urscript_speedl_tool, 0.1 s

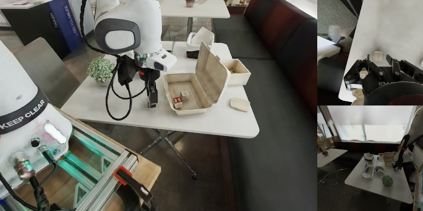R -39 415 454, 0 100 0, -22 0 98, 65. Camera 442, -2 70 71, 100 2 0

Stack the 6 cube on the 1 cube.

speedl(in_tool([0.000, 0.000, 0.000, 0.00, 0.00, 0.00]), a=5)
rq_move(68)
